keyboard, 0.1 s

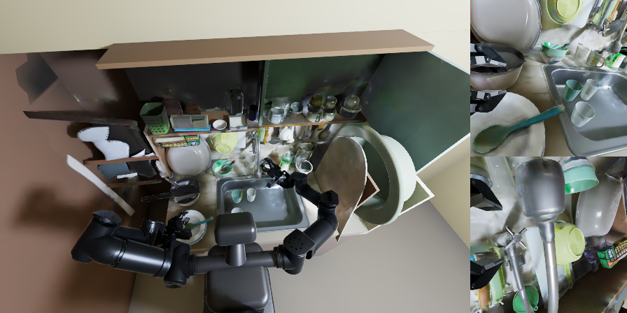R 184 1015 762, -69 -9 72, 21 -98 8, 71. L -305 1051 397, 34 56 76, 10 78 -62, 35. Camera 1343, -1 78 63, 100 1 0

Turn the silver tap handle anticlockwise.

R> r1 w2 j1 L> x1
